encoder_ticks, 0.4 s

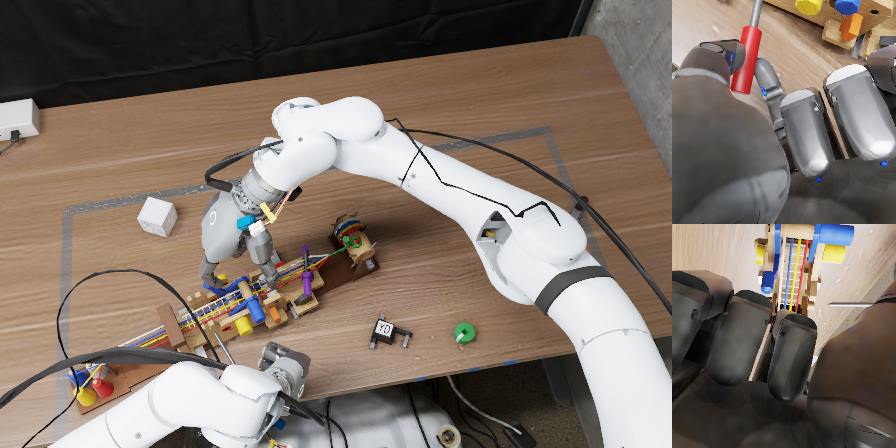R joints 19 -9 -71 -61 -10 44 62, 454 142 216, -13 -23 -96, -33 -91 27, 77, tips -73 -118 233, -71 -211 234, -30 -145 134, -9 -147 131, 10 -153 122. L joints 31 62 45 -147 54 -56 -75, 324 180 118, 60 57 -56, 27 -80 -54, 10, tips -56 159 220, -57 178 222, -30 153 127, -9 155 123, 10 161 115. Camera 47 80 1131, 46 -9 -88, -19 -98 0
2263,1948,1239,1357,1934,2553,2749,77,-73,-118,233,-71,-211,234,-30,-145,134,-9,-147,131,10,-153,122,2400,2749,2558,379,2667,1406,1194,10,-56,159,220,-57,178,222,-30,153,127,-9,155,123,10,161,115

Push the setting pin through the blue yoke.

2283,1938,1202,1351,1952,2545,2723,80,-73,-119,234,-71,-211,234,-30,-145,134,-9,-147,130,10,-154,122,2350,2709,2669,430,2713,1360,1211,0,-56,159,220,-57,178,222,-30,153,127,-9,155,123,10,161,115
